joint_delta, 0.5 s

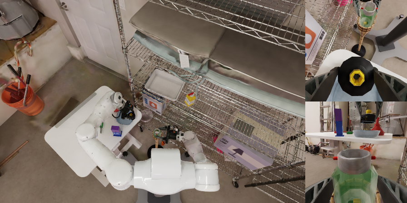R joints -80 -72 64 -59 15 -26 63, 372 22 -69, 19 98 -11, 98 -19 0, 62. L joints 7 -41 10 -70 -27 1 -71, 465 223 60, -9 -39 -92, -98 21 1, 60. Camera -100 42 1297, 49 1 -87, 1 -100 -1

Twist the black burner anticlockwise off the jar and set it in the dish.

R500500500500500500500458 L498491507553518458481459
